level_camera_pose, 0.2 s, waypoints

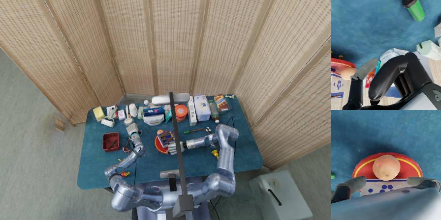R 34 1204 450, -15 94 30, -89 0 -45, 66, tips -11 82 131, -21 140 146, -32 80 99, -43 85 79, -59 88 69. L -225 1242 622, 54 72 44, -58 -7 81, 30, tips 14 92 121, 34 125 143, 27 81 76, 46 85 70, 60 86 57. Camera 1324, -1 84 54, 100 2 0
R508801362485594530411500455066t500500500i500500500m500500500r500500500l500500500 L444811405554572544442493581030t500500500i500500500m500500500r500500500l500500500

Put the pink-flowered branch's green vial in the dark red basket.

R508801362485594530410500455072 L436813406545568558421499562031
